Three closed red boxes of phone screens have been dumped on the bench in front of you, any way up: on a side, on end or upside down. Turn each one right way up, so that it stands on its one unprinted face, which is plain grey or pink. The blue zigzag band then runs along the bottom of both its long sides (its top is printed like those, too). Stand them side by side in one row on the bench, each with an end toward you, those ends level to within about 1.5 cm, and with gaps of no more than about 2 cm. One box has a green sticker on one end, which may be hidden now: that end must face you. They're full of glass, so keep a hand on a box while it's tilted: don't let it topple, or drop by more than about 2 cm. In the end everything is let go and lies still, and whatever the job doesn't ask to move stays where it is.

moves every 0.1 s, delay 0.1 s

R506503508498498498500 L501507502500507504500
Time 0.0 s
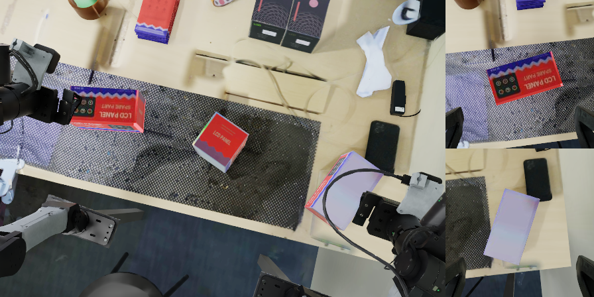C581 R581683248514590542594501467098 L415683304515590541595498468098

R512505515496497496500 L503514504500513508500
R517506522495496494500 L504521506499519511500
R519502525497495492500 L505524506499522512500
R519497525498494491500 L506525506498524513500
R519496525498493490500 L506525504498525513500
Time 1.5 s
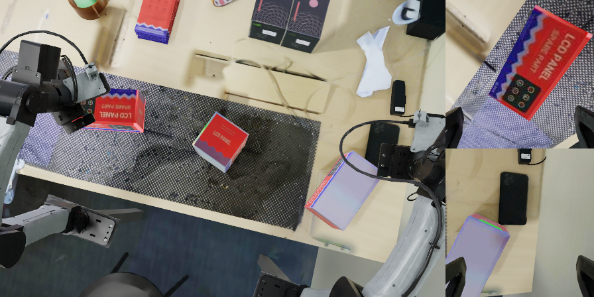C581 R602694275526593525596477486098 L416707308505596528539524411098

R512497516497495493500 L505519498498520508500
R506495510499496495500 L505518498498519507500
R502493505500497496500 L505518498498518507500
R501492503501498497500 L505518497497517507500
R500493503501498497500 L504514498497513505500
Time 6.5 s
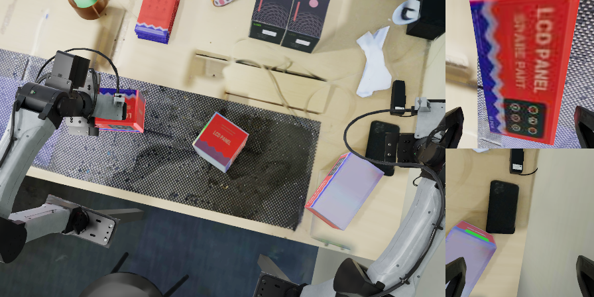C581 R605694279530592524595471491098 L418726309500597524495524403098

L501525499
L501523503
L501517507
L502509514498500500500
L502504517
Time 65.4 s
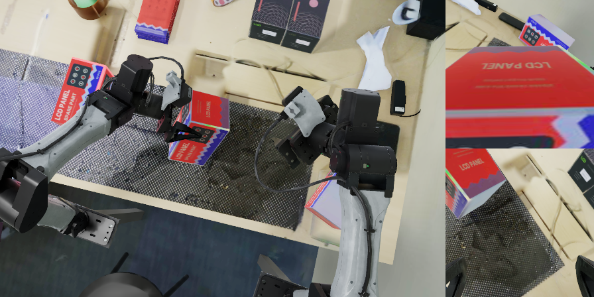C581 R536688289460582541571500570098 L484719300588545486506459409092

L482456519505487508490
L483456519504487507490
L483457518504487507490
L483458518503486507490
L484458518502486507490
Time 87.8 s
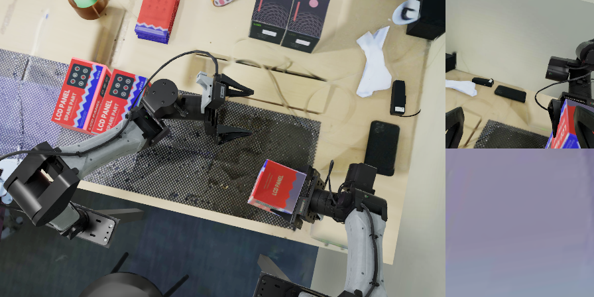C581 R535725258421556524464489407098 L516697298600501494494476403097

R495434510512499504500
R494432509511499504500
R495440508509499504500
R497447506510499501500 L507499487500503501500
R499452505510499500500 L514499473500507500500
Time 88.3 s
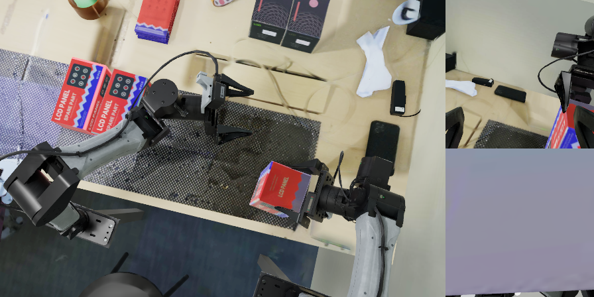C581 R535706260420554526464492407098 L516697297600502493494476403097

R500454503510499498500 L520498463500510500500
R500465502509499499500 L514498473500507500500
R504474501511498495500 L512498474500507500500
R508480500512498491500 L513498470499508500500
R512481500513497487500 L516497462499510501500
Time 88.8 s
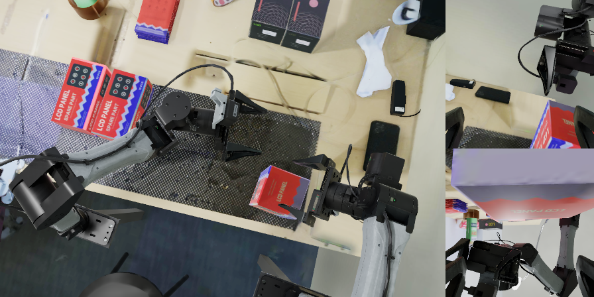C581 R535698261421554528465498406098 L522696286599501483484476404097

R511482499511498490500 L512499472499508501500
R512484499511498489500 L509499475500507501500
R511485499511498489500 L508500476500507501500
R511484498511498489500 L508499472500508500500
R510483498511498490500 L507499474500507500500
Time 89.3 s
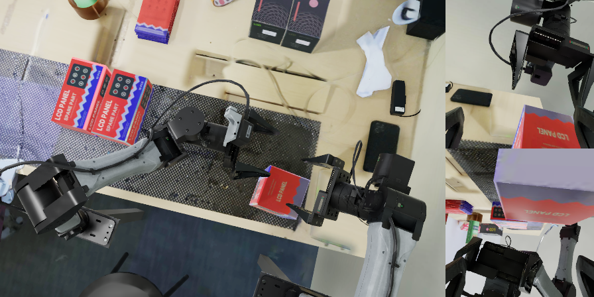C581 R539696261428561532467510406098 L528696274596501473474476406097

R509484499510499491500 L505500479499506501500
R507485499509499493500 L504499484500505500500
R508484498509499492500 L502499490500504500500
R510484498509498491500 L501500494
R510483499510498490500 L500500496
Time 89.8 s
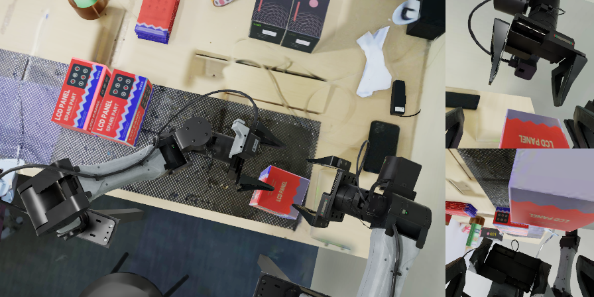C581 R543695261433566535469518407098 L530695267595501468469476408097

R510484499510498490500 L499499496
R510484498509498490500 L499500496
R510484498509498491500 L499500496
R507484498508498493500 L499500496
R504485498507499495500 L499500496
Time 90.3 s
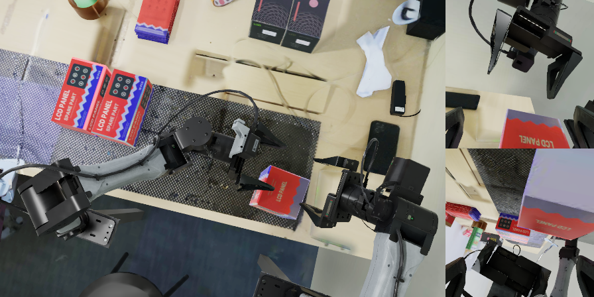C581 R546695261439570537472525407098 L530695267595501468469476408097

R502485498506499496500 L499500496
R501486497506499497500 L500500497
R500486498506499498500 L500500498
R500486498506499498500
R500486497505499498500
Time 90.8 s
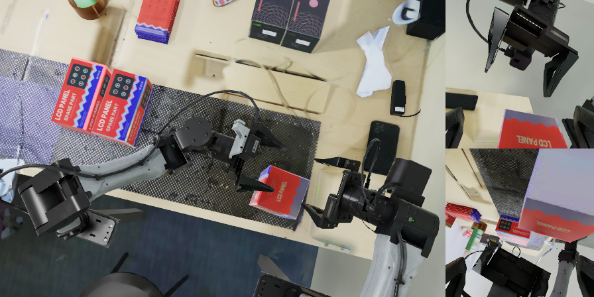C581 R546694261440571538473526407098 L530695267594501466468476408097

R500486497505499498500
R500486498505499498500
R500486498506499498500
R500486498506499498500
R500486497505499498500
R500487497505499498500
R500487498505499498500
R500487498505499498500
R500487498505499498500
R508483497508498491500 L506509489499502501500
R517480496511496484500 L513517478499504501500
R516479496511496485500 L512516480499504500500
R519479494511496481500 L506521491
R523479493511495478500 L501525503499498499500
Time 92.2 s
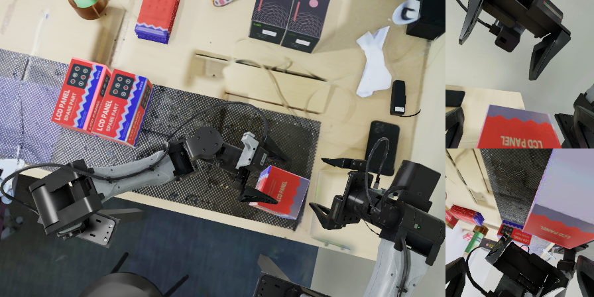C581 R551692261448575541478535409098 L533701260592501461462475411097

R528477492512495474500 L498530502
R531476490512494472500 L495536499498498504500
R531477488510494471500 L491528492498498504500
R532477487509494471500 L489517485499498502500
R532477485508494470500 L489511482502498500500
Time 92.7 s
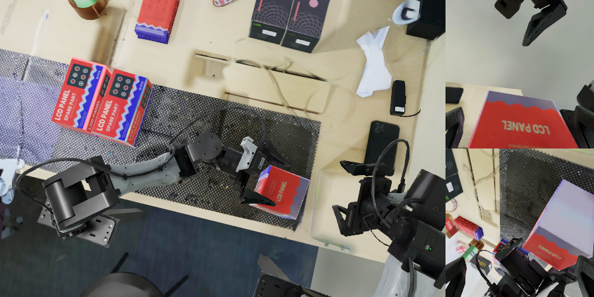C581 R561688259468582547493547412098 L533708258592501460461475411097

R532476484507494469500 L488506484504497499500
R522480487505495477500 L488506487511498496500
R513483491504496485500 L489508487517499493500
R507487495504497491500 L490512489518500493500
R504488496504498494500 L491516491516501494500
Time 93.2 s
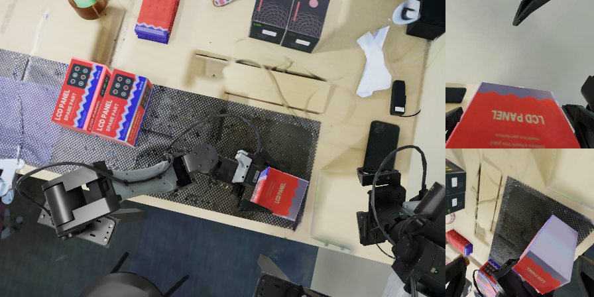C581 R569685256486586549510550414098 L532711255593501463464486408097

R502487497504499495500 L493520495511501497500
R501487497504499496500 L495525498507501499500
R501487497504499496500 L496530501503501501500
R501487497504499496500 L496534502500501503500
R501487497504499496500 L495531502498501505500
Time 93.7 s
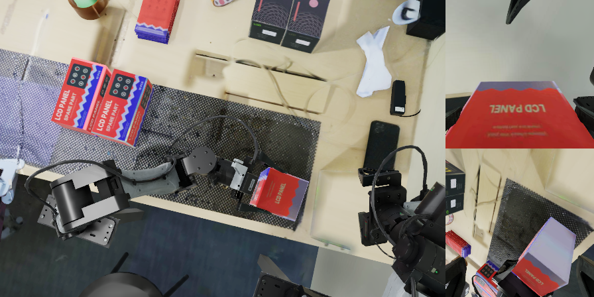C581 R569685255487586549511550414098 L532716255593499464464501407097

R500487497504499496500 L494527500498502505500
R500487497504499496500 L493521499499502503500
R500487497504498496500 L493521499499502503500
R500487497504498497500 L493522499499502503500
R500487498504498497500 L493521499499502503500
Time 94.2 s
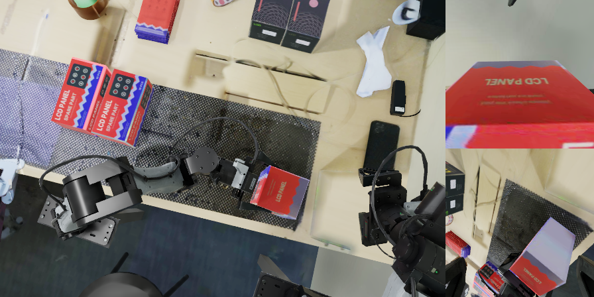C581 R570685255487587548511550414098 L533721256593500464464500407097

R500487498504499497500 L493521499499502503500
R500487497504499497500 L493521499499502503500
R500487498504499497500 L492517499499502503481
R500487498504499497500 L492514499499502503481
R500487498504499497500 L492513499499501503485
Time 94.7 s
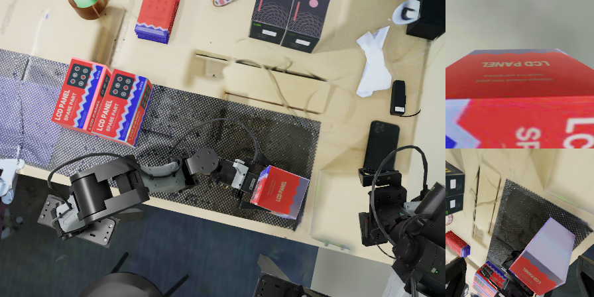C581 R570685255487587548511550414098 L533724256593500464464500407090

R500487497504499497500 L492513499499501503488
R500487497504499497500 L493513499499501503489
R500488497504499497500 L493513499499501503489
R500489498503499497500 L492513499499501503490
R500490498503499497500 L492513499499501503490
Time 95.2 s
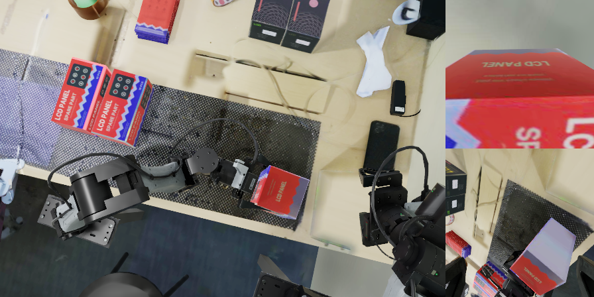C581 R570684255488586549511551415098 L533724256593500464464500407090

R500490498503499498500 L492513499499501503490
R499491497503499498500 L493513499499501503490
R499491498503499498500 L493513499499501503490
R500491498503499498500 L493513499499501503490
R499491497503499498500 L493513499499501503490
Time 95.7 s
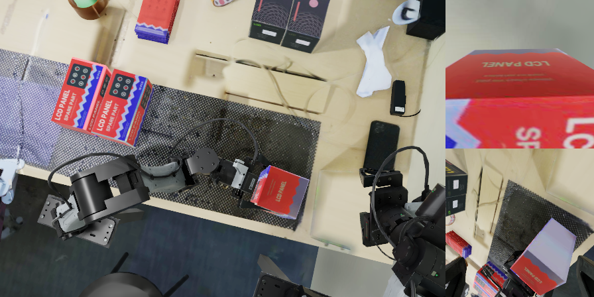C581 R570684255488586550512551415098 L533724256593499464464500407090

R499491498503499498500 L493512499499501503490
R499492498503499498500 L493513499499501503490
R500492498503499498500 L493513499499501503490
R499492498503499498500 L493513499499501504490
R499492498503499498500 L493513499499501504490
R499492498503499498500 L493512499499501503490
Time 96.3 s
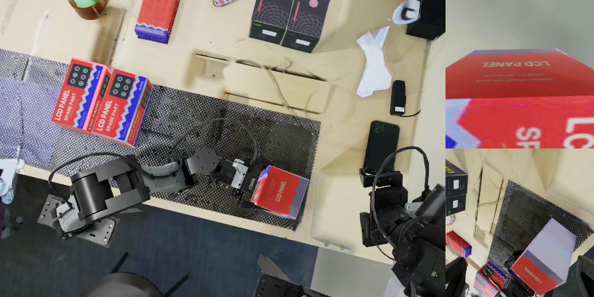C581 R570684255488586550512551415098 L533724256593499464464500407090

R500492498502499498500 L493512499499501503490
R500492498502499498500 L493512499499501504490
R500493498502499498500 L493513499499501504490
R500494498 L493512499499501503490
R500494498 L493512499499501503490
R500494498 L493513499499501504490
R500494498 L493513499499501504490
R500494498 L493512499499501503490
R500494498 L493512499499501503490
R500495498 L493513499499501504490
R499497498 L493513499499501504490
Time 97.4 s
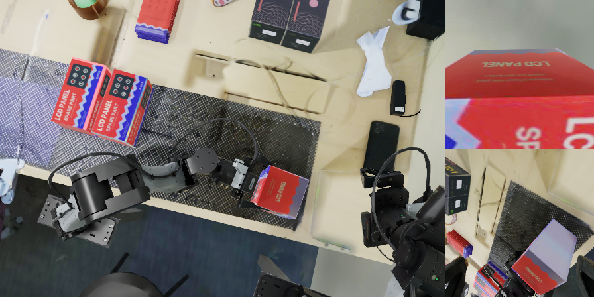C581 R570682255489585552513553416098 L533724256593499464464500407090

L493512499499501503490
L493512499499501503490
L493513499499501504490
L493512499499501504490
L493512499499501503490
L495499499499501503490
L497485500499501502490
L497472501498500502490
L497460503498498501490
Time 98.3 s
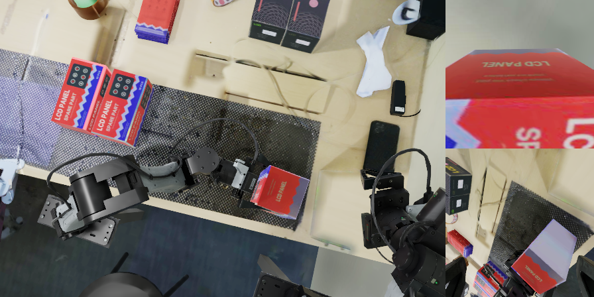C581 R570682255490585552513553416098 L533724256593502463463498407090

L490458510495493505490
L484456518493489508490
L479455525492485509490
L477455529493482508490
L477456534494480508490
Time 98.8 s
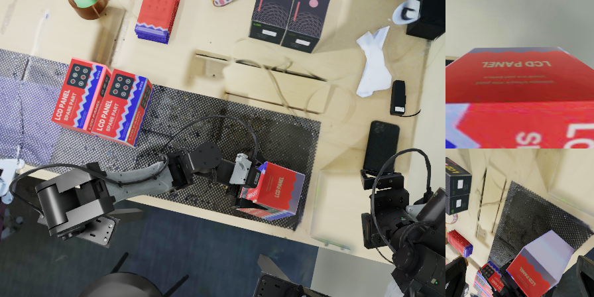C581 R570682255490585552513553416098 L527720258593522471475480405090

L477455537496479508490
L478456538497479507490
L480455539498479506490
L482456541498479506490
L482456543499479506490
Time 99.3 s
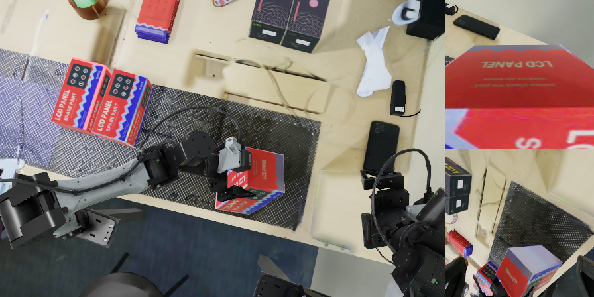C581 R570682255490585552513553416098 L517719265589544484500466406090

L482457544499479506490
L482458543500479506490
L481459543501479505490
L481459542501480505490
L480461542501480506490
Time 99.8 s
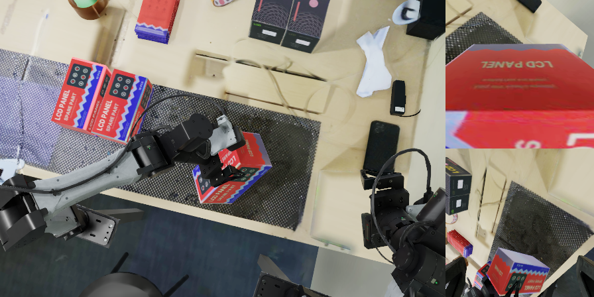C581 R570682255490585552513553416098 L507720276575566497531462413090

L481462542501480506490
L485463541501481505490
L486469540500482505490
L484478540499482507490
L481483539498481508490
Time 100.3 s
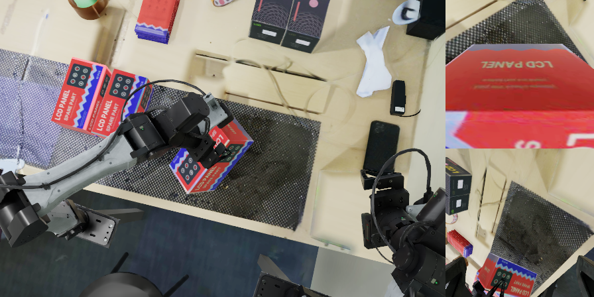C581 R570682255490585552513553416098 L496720286555583506557467425090

L481485539499481509490
L480486539499481509490
L479488539500482509490
L477491539500481510490
L476494538499481511490
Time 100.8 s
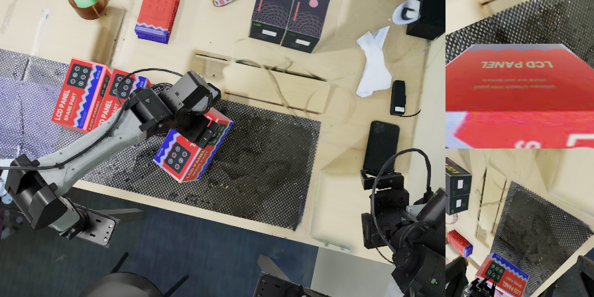C581 R570682255490585552513553416098 L485725296532595505578477442090

L475496538499481512490
L473499538500482513490
L471501537500482513490
L470502535501483513490
L471502532501484511490
